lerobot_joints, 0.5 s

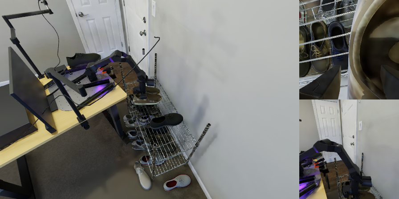R joints -43 154 93 -31 5 169, 302 -303 -177, -7 -5 -100, 53 84 -8, 34. Camera -214 -1031 818, 42 50 -76, 77 -64 0
{"j1.pos": -43.1, "j2.pos": 153.6, "j3.pos": 93.4, "j4.pos": -30.9, "j5.pos": 5.1, "j6.pos": 169.5, "grip.pos": 39}

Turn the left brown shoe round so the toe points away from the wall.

{"j1.pos": -43.4, "j2.pos": 157.1, "j3.pos": 94.8, "j4.pos": -28.9, "j5.pos": 5.1, "j6.pos": 169.4, "grip.pos": 40}
